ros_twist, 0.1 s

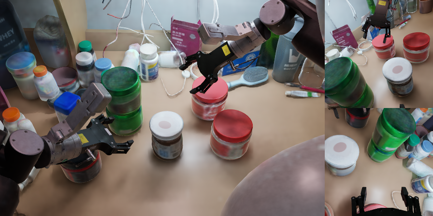R 542 -54 150, 20 73 -66, 94 3 33, 68. L 450 166 124, 42 -74 -53, -91 -35 -24, 69. Camera -45 217 726, 65 -21 -73, -33 -95 -1

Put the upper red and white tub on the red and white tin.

right_twist: {linear: {x: -0.093, y: -0.272, z: -0.047}, angular: {x: -0.10, y: -0.12, z: 0.12}}
right_gripper: {position: 0.069}
left_twist: {linear: {x: -0.198, y: -0.180, z: -0.052}, angular: {x: -0.01, y: -0.03, z: 0.17}}
left_gripper: {position: 0.069}
